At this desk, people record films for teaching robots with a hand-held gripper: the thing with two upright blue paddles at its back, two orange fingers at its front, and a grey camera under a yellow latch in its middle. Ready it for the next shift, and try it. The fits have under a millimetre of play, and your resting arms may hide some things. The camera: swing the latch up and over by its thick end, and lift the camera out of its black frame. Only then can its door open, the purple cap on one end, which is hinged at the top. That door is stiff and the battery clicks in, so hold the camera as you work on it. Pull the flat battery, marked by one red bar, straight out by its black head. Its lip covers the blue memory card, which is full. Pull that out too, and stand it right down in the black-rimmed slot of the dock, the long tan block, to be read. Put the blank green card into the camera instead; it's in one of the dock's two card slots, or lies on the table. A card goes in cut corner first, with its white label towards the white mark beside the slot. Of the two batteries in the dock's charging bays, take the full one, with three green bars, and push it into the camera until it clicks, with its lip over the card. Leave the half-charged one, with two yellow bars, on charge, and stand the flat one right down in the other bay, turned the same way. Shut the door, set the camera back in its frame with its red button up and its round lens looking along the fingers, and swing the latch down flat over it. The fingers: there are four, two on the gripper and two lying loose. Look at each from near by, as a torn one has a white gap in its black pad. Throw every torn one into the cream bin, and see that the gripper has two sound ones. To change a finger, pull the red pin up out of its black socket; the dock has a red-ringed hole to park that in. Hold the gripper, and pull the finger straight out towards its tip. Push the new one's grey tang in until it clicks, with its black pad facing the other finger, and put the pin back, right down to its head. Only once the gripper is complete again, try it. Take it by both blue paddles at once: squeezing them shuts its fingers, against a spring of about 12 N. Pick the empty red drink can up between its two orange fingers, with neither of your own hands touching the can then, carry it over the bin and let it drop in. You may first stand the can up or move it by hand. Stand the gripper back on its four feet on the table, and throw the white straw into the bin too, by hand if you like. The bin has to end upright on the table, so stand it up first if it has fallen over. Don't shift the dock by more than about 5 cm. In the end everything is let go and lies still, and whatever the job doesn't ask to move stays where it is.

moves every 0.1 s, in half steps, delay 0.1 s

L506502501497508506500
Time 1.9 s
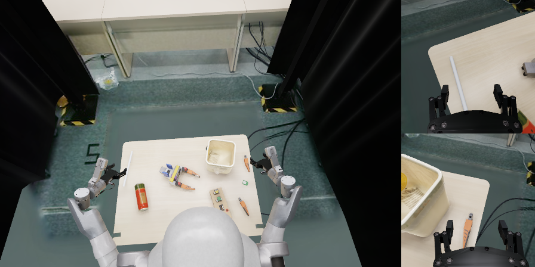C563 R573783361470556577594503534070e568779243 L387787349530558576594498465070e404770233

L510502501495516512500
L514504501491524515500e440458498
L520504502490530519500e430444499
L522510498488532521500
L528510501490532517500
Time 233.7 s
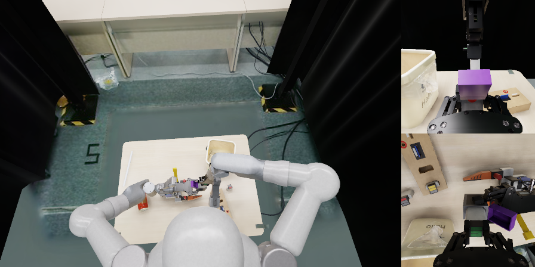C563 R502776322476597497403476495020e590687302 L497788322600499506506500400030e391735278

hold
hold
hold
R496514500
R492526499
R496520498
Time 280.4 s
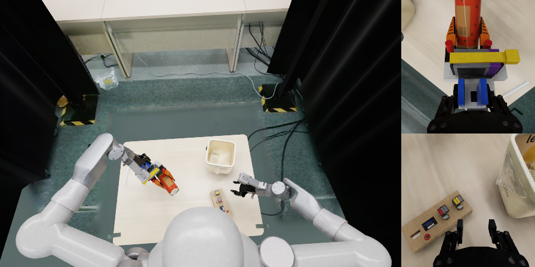C563 R539793323428565525534501594040e629711251 L431758340529596506428525435036e381685265

L558472524498476480490
L544478518499484486490
L543484516497484486490
L558482522494476477490
L542486518497486486490
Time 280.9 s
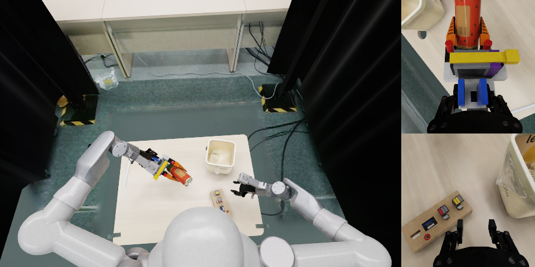C563 R539793323428565525534501594040e629711251 L443753345542590510447533422037e383684267

L541492518497486486490
L558490524494478477490
L570492525490476473490
L568496524488476475490
L568498524488476475490
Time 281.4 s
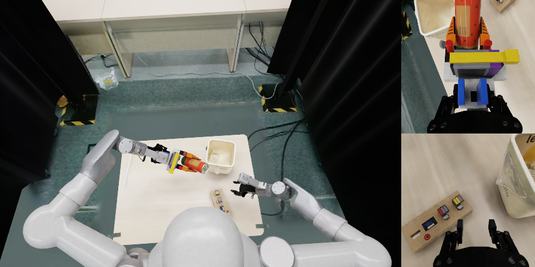C563 R539793323428565525534501594040e629711251 L457751350556582514470535411037e385686271

L568498526488476473490
L566500524488476473490
L566502524488476473490
L564506520488478473490e502540520
L561512516487478473490e502546520
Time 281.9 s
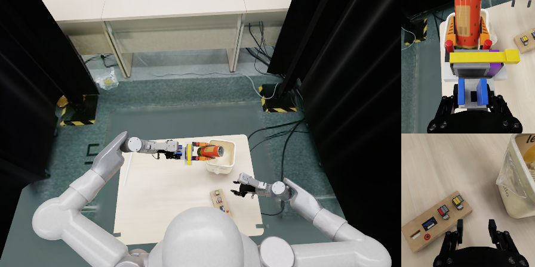C563 R539793323428565525534501594040e629711251 L473751357570568521500529404037e387690276

L555520513485480470490
L547526512485480470490
L539534510483482470490
L533540507481484470490
L524546506484488474490
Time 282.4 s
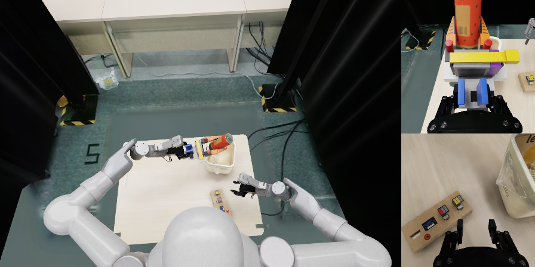C563 R539793323428565525534501594040e629711251 L484758361581552527524512404037e388701280

L518542506490492481490
L514534505491492485490
L512518503495494489490e502532502
L508514501e502524502
L504512502
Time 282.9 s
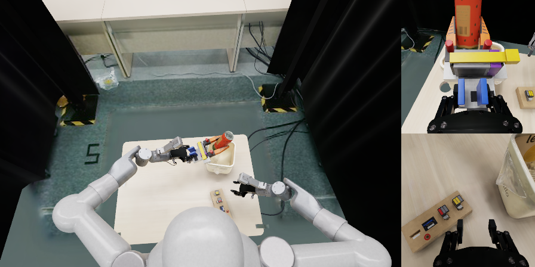C563 R539793323428565525534501594040e629711251 L488767361586543528531500405037e389709282

L502512504
L504510502
L504508500
L504508502
L504510502
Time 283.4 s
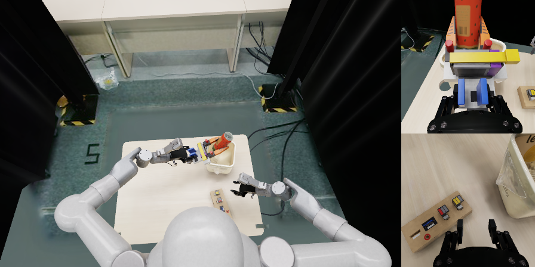C563 R539793323428565525534501594040e629711251 L487771362586543529532500405037e389712283

L504508500
L504502500
L504496502
L504494502
L506494501
L506494501
L506494501
L506494501
L506494501
L504494500
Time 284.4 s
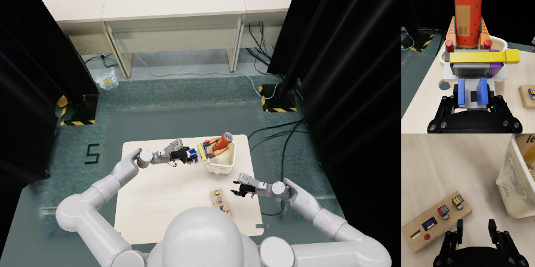C563 R539793323428565525534501594040e629711251 L488773362586543529532500405037e389712283

L502496500
L502496500
L502496500
L502496500
L502496500
L502496500
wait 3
L500498502500500500514
L500498502500500500510
L500498502500500500507
hold
hold
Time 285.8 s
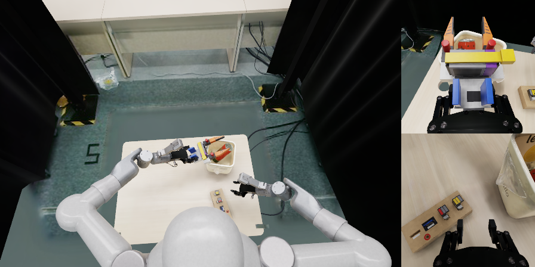C563 R539793323428565525534501594040e629711251 L488772362586542529532500405050e389712283

hold
L500500500500500500506
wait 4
L491480491500502500500
L484458482500504502500
L465462469499504506500
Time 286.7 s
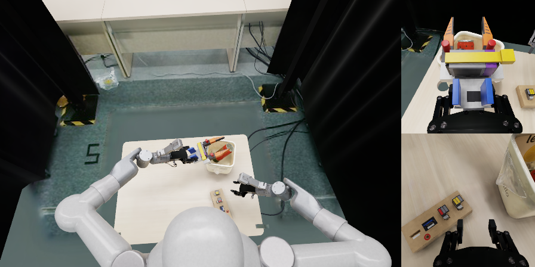C563 R539793323428565525534501594040e629711251 L487770360586543527530500405050e388711282

L452478455499506508500
L445494449499506510500
L461498466499502506500
L463498466499504506500e475502462
L454500454497506508500
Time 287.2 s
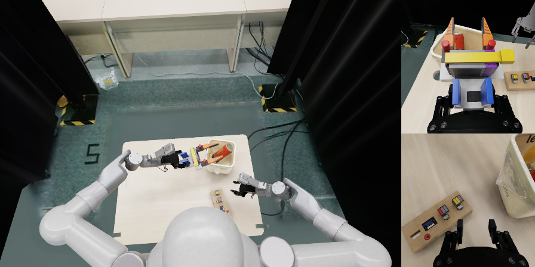C563 R539793323428565525534501594040e629711251 L478765350585548523525501403050e381707272

L447496449497506508500
L463498466499504506500
L463502466499504506500
L454504452497506508500
L445504447497504510500
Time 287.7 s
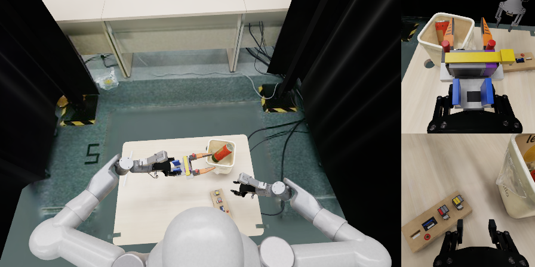C563 R539793323428565525534501594040e629711251 L467765339582554517519501402050e376706262

L463502466497502506500
L467518469498504504500
L462538460497506508500
L456548454497506508500
L475530470
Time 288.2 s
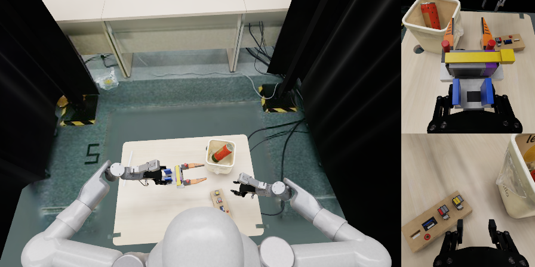C563 R539793323428565525534501594040e629711251 L457769329579560512514502401050e373707253

L486544483496500504500
L491564487498502504500
L489582485496504504500e503524512
L493556487e501522506
L495556487
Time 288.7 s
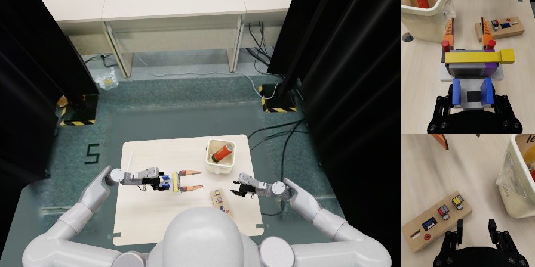C563 R539793323428565525534501594040e629711251 L453781326578562509511501401050e373710253

L495568489498502504500
L493582487495502506500
L497556488
L497552490
L497556492498502502500
